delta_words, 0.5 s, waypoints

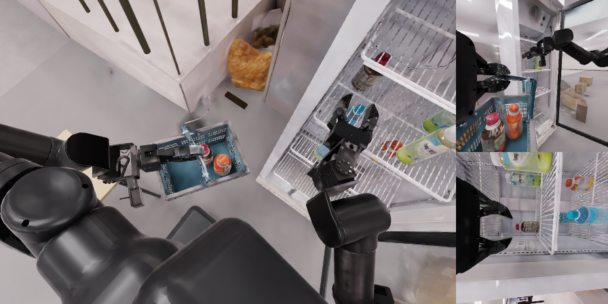R 339 531 309, 50 21 84, -86 0 51, 52. L -83 634 212, 96 18 20, -18 98 -3, 15. Camera 937, 0 95 32, 100 0 0

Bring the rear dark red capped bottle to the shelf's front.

R right 56 down 1 away 85 cw 2 open 1 L left 145 away 45 ccw 31 close 15
